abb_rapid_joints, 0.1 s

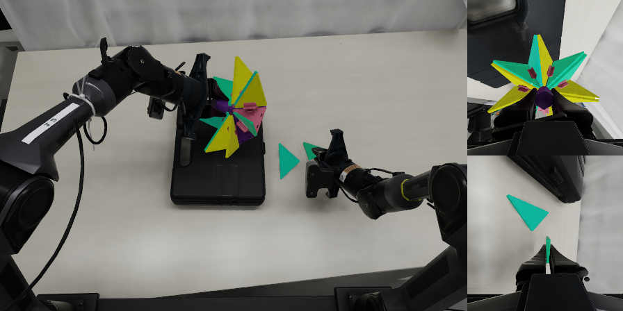R joints 1 107 -24 -23 -41 -76, 355 -241 46, 74 25 -62, 63 6 78, 4. L joints -25 113 -88 -44 48 -72, 396 -5 182, 19 -65 -73, 91 -17 39, 26. Camera -4 2 762, 44 -5 -90, -3 -100 4
T_ROB_R: MoveAbsJ [0.9,107.2,-23.6,-22.6,-40.7,-75.9], vmax, fine, tool0;
T_ROB_R: g_MoveTo 4.1;
T_ROB_L: MoveAbsJ [-24.5,113.0,-88.1,-43.8,47.9,-72.5], vmax, fine, tool0;
T_ROB_L: g_MoveTo 26.0;

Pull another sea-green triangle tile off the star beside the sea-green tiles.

T_ROB_R: MoveAbsJ [1.0,106.9,-23.6,-21.9,-40.6,-76.3], vmax, fine, tool0;
T_ROB_R: g_MoveTo 0.0;
T_ROB_L: g_MoveTo 0.0;
